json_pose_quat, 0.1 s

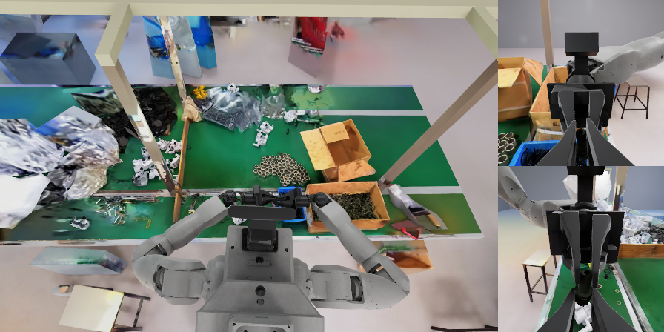R 403 -98 252, -5 100 0, 100 5 0, 14. L 404 -91 281, 4 -100 1, -100 -4 0, 10. Camera -108 38 1422, 51 0 -86, 3 -100 2
{"right": {"position": [0.403, -0.098, 0.252], "rotation": [0.515, -0.487, -0.512, -0.485], "gripper": 0.014}, "left": {"position": [0.404, -0.091, 0.281], "rotation": [0.492, 0.510, -0.487, 0.511], "gripper": 0.010}}

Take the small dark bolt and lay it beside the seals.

{"right": {"rotation": [0.516, -0.487, -0.512, -0.485], "gripper": 0.032}, "left": {"rotation": [0.492, 0.509, -0.487, 0.511], "gripper": 0.000}}
